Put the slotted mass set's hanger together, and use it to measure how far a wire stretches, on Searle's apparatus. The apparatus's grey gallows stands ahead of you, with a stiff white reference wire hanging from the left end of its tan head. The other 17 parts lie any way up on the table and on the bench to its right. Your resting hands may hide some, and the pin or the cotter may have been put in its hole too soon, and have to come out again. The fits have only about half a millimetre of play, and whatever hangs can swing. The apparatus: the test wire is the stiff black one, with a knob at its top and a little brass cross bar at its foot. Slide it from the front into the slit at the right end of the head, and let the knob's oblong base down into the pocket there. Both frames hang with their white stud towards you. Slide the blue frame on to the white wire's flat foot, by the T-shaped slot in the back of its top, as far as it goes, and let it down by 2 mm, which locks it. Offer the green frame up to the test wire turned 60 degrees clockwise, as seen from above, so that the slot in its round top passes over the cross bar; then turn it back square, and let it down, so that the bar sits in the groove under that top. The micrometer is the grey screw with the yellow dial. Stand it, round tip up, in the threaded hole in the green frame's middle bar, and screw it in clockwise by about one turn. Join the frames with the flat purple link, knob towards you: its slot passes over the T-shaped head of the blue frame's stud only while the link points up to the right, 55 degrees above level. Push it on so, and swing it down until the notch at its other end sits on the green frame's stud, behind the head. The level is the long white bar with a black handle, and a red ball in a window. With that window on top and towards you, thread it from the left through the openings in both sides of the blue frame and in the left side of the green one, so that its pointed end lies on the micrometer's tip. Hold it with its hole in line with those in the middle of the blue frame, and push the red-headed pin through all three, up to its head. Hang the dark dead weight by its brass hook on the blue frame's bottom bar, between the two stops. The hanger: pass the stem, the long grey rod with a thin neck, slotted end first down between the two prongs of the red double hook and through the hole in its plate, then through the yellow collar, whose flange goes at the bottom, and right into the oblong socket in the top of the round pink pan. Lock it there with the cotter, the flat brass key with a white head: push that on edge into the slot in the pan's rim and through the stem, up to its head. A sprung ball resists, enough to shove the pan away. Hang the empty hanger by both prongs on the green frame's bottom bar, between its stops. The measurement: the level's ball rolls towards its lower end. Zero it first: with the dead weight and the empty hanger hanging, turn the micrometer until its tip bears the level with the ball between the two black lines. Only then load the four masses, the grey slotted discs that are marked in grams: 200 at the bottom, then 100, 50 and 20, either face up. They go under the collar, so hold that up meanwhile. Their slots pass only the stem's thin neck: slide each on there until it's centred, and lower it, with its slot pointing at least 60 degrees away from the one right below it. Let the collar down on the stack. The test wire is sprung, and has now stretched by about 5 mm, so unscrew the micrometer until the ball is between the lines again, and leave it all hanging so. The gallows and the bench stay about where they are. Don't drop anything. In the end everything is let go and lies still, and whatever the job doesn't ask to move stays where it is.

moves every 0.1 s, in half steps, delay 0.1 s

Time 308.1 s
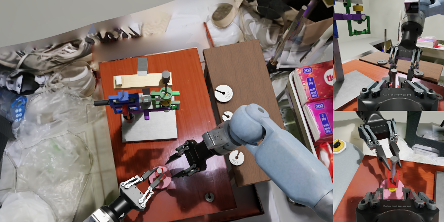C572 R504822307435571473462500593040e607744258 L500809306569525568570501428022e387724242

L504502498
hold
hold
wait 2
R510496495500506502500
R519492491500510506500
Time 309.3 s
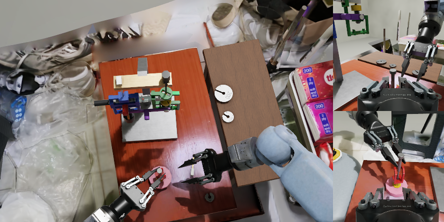C572 R513817302423562488483497598040e619737241 L501810305570525567569502428022e388723246

R559478464499532518500
R560478466499532518500
R559478464499532516500
R558480466497532516500
R550482468497528514500
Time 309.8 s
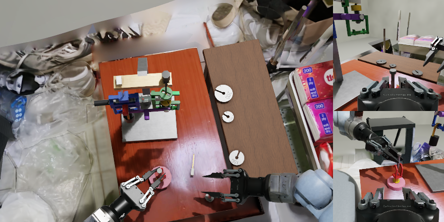C572 R530810294413547515516497599040e631723219 L501810305570525567569502428022e388723246

R538490477499520510500
R529490482501514508500
R527490488501514508500
R527494488498514506500
R523496490498512504500
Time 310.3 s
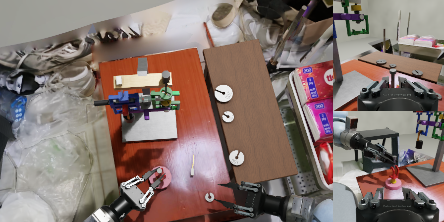C572 R537807290412539527529499596040e633715210 L501810305570525567569502428022e388723246

R518496493498508504500
R514496495500508504500
R516496495500508502500
R514498493498508504500
R512494495500506504500
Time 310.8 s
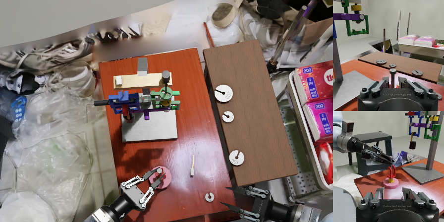C572 R541806288413536534536501593040e634713206 L501810305570525567569502428022e388723246

R510498497e490504479
R506502500e491506483
hold
hold
hold
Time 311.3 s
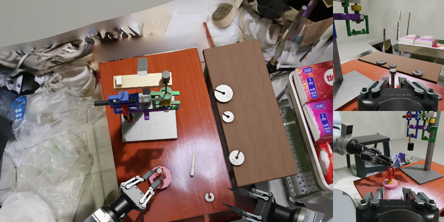C572 R542805287413535536538501592040e633713203 L501810305570525567569502428022e387723245

hold
L487496487
L472490474
L455482467496498500500
L447474468494494500500e460462449
L464464507490490501500e467464462
L483462543484486503500
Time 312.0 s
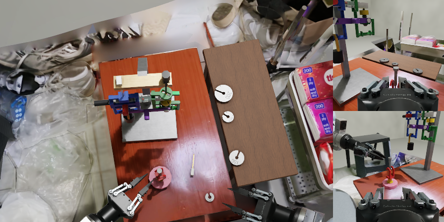C572 R542805287413535536538501592040e633713203 L492806300567528568571500430022e382717240

L497450566484484501500
L499462544492490501500
L501466542490490501500
L494472555482484503500
L497456564486484503500
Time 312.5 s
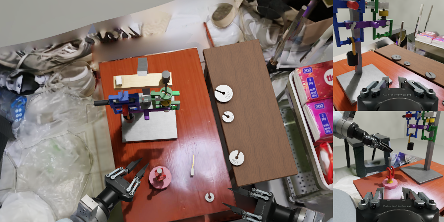C572 R542805287413535536538501592040e633713203 L489800312557540571580493440022e379712240

L509468564482482505500
L517482567476478506500
L542496559474480506500
L550516546475480508500
L562528526475482508500
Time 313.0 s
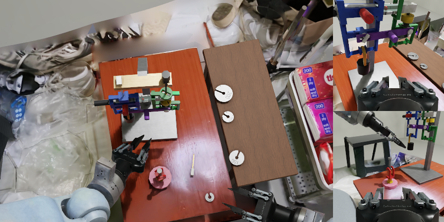C572 R542805287413535536538501592040e633713203 L492799327540560570590487459022e384713250

L561534514477482508500
L547524507484488505500
L545522489484490505500
L548528476481488509500
L564524469480492507500
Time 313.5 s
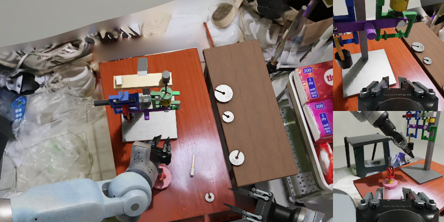C572 R542805287413535536538501592040e633713203 L505807328525575561596488475022e400725263

L554528466480492507500
L543534461481492509500
L547536456479494510500
L530524472486496507500
L522528474488496507500
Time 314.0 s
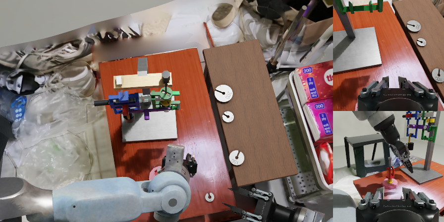C572 R542805287413535536538501592040e633713203 L517814318515586548598492483022e417734270

L515542465484494507500
L521540462484496507500
L512534473488496507500
L511522481492498505500
L507520483494498502500
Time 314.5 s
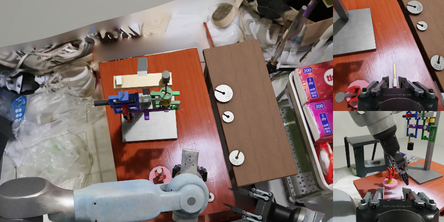C572 R542805287413535536538501592040e633713203 L521822310508592538599497487022e426738271

L505518486494498502500
L503516486494498502500e513496511
L505512490496500502500e511494513
L504510494496500502500
L503512490
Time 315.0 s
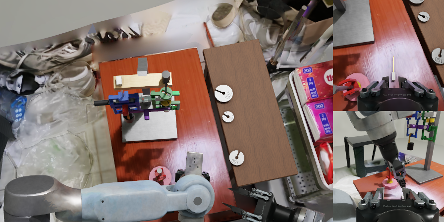C572 R542805287413535536538501592040e633713203 L523826307506594534599498488022e429739272

L503512492496500502500
L503510492
L502504496
L500502496e503494508
Le503494508
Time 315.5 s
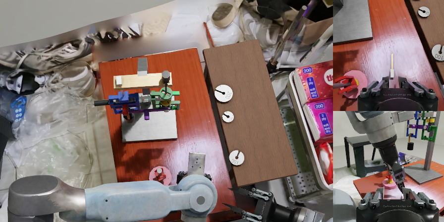C572 R542805287413535536538501592040e633713203 L523828305504595532599499488022e431739272

hold
hold
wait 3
L500512506
L501524510
L497526510502498502500
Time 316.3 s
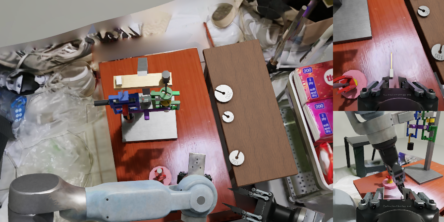C572 R542805287413535536538501592040e633713203 L524829306505595532599499488022e432739273

L496516504
L500514502
L498514504
L498516504
L498516504
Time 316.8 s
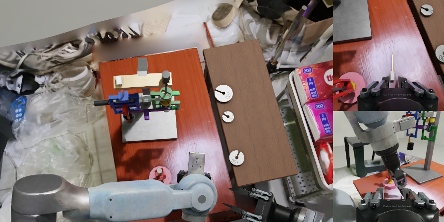C572 R542805288413535536538501592040e633713203 L523833307504594533599499489022e433740273

L498516504
L498516502
L498510500
L500504498
hold
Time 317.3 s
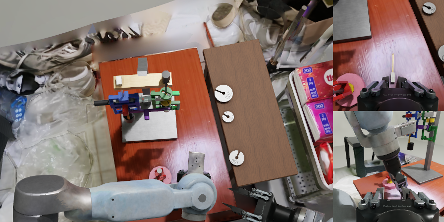C572 R542805288413535536538501592040e633713203 L523836308504594533599499489022e434740272

hold
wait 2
L498502500500502500479
L498500500500500500479
L498500500500500500487
L496500502500500500493
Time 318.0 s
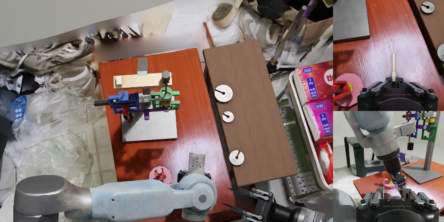C572 R542805288413535536538501592040e633713203 L524836308505594533599499488009e434740272

L496500502500500500493
L496500500500500500493
hold
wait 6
L500482502
L500462500
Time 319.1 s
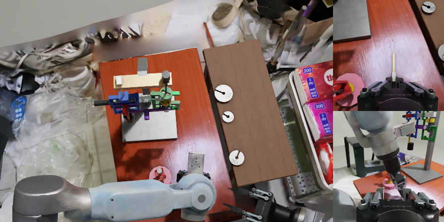C572 R542805288413535536538501592040e633713203 L523836308504594533599499488009e433740273

L497440512500506498493
L494428523500514496493
L479428548502524496493
L472434562504534494493
L444436560506536494493
